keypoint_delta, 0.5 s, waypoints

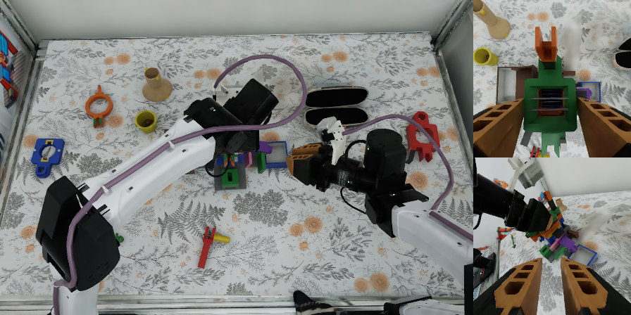R 112 701 321, -83 33 44, 55 44 71, 24. L -25 709 377, -5 87 48, 100 2 5, 68. Camera 845, -1 91 42, 100 1 0

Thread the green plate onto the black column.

R500500500 L499507499491497502514499503
